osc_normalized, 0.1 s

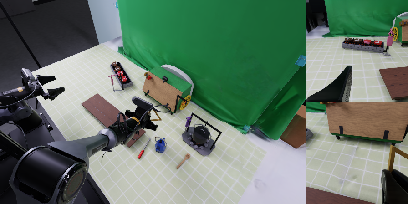R 400 -115 121, 75 31 -58, 31 -95 -10, 5. L 181 297 168, 98 1 -19, 1 -100 -3, 100. Camera 125 -444 698, 45 48 -75, 74 -68 0

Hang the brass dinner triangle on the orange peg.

[0.038, -0.037, 0.012, 0.066, -0.047, -0.070, 1.00, 0.000, 0.000, 0.000, 0.000, 0.000, 0.000, -1.00]
